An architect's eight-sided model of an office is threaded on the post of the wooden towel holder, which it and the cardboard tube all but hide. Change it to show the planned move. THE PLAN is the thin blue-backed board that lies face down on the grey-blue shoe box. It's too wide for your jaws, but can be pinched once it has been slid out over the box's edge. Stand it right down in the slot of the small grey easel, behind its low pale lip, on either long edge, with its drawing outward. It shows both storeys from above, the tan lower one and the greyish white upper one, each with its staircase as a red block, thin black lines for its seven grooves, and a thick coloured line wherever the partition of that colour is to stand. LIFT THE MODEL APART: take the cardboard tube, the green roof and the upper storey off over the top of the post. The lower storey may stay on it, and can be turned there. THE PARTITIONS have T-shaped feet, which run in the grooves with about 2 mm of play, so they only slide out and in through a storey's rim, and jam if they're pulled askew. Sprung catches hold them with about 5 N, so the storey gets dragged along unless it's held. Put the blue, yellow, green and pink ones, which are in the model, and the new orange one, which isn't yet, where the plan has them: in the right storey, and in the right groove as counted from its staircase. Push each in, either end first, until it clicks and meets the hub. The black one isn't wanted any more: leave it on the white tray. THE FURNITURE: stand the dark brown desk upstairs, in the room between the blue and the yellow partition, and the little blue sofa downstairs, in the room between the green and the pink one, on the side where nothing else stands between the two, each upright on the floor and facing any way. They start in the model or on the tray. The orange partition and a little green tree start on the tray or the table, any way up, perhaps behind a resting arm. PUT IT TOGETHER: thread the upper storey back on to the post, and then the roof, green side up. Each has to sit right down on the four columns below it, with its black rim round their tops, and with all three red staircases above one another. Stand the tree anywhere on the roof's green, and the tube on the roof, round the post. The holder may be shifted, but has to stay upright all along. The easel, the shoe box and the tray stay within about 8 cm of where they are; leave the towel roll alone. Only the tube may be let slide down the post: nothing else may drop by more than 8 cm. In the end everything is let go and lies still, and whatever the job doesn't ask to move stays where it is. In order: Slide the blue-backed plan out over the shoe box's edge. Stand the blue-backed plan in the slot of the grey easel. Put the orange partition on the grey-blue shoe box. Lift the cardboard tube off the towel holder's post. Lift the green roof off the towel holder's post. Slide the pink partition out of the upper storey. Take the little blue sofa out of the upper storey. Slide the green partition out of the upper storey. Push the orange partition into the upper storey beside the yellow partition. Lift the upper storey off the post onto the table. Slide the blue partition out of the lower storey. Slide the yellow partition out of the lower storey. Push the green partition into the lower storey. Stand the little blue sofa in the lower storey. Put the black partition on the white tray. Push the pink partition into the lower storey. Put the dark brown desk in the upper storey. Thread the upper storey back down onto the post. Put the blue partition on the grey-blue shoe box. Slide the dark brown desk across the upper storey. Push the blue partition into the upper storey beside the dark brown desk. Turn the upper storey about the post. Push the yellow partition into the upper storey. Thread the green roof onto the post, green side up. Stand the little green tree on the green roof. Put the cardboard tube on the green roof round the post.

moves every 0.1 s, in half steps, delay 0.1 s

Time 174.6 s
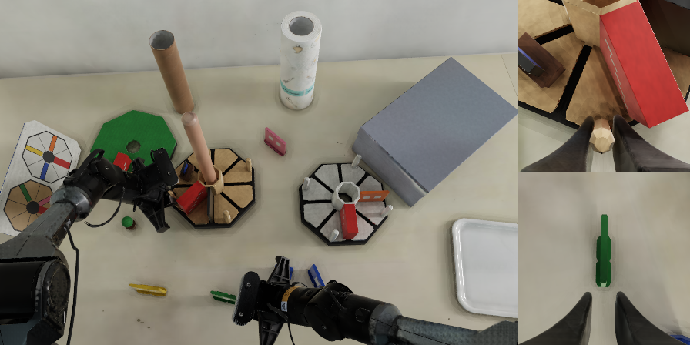C567 R494699268447584513524500597017 L452703322537592516541499409012

R488518503502498506500
R488518507504500506500
R494522508504502504500
R494528508
R492532506
